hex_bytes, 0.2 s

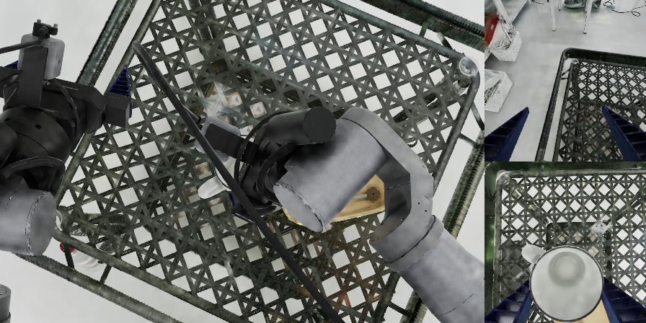R 2 993 172, -40 90 17, 40 0 92, 76. L -201 911 294, 21 57 79, 97 -2 -24, 103. Camera 1118, 0 98 18, 100 0 0

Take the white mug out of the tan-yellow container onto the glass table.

84E7C68338178197BE6A9800800800800800800000
